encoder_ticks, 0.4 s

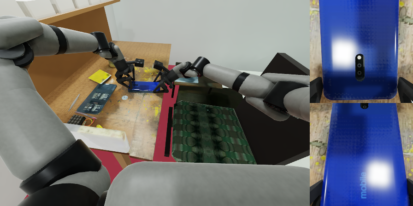R joints -52 23 -52 -78 25 18 -55, 575 70 13, 0 77 -64, 100 1 2, 79. L joints 44 156 57 -90 71 7 -67, 575 195 33, -3 -34 -94, -100 1 3, 77. Torso joints 480. Base. Camera 65 59 409, 70 2 -72, 3 -100 0
1454,2306,1461,1157,2328,2253,1422,79,2544,3823,2702,1023,2853,2128,1287,77,480,0,0,2048

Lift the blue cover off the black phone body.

1453,2306,1460,1159,2330,2262,1424,63,2534,3821,2703,1019,2853,2129,1284,63,480,0,0,2048
